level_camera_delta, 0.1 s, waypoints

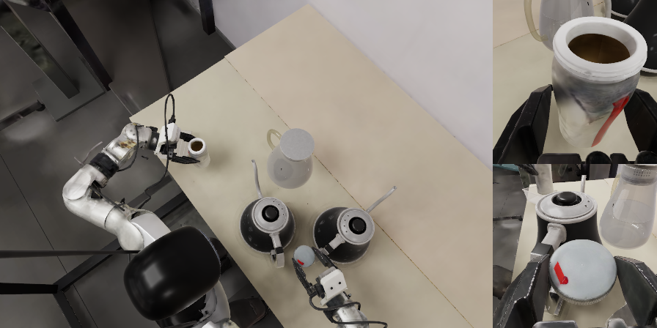R 137 811 73, -49 27 83, 86 2 51, 50. L -134 849 356, 91 40 -9, -9 -1 -100, 50. Camera 996, 0 94 35, 100 0 0

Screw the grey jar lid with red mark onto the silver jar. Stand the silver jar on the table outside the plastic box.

R468470550507475500459 L533506468499525499457
